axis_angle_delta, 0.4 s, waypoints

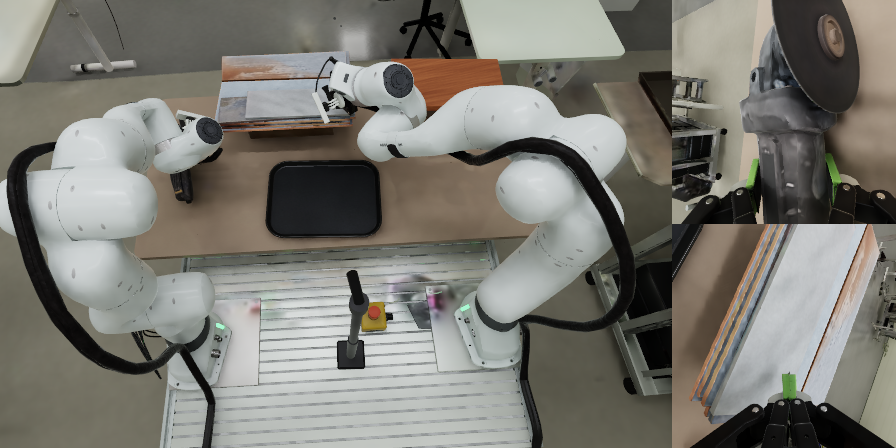R 580 -11 204, 60 38 -71, 60 38 71, 0. L 497 488 34, 30 54 -78, 18 -84 -51, 62. Camera -229 18 1069, 42 -1 -91, -6 -100 -2

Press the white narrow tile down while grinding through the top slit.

right position: 0.0 0.0 0.0; rotation: 0.57 -0.57 -0.59 0.1; gripper: 0.0
left position: 0.0 0.0 2.5; rotation: -0.46 -0.36 0.81 0.6; gripper: 2.1
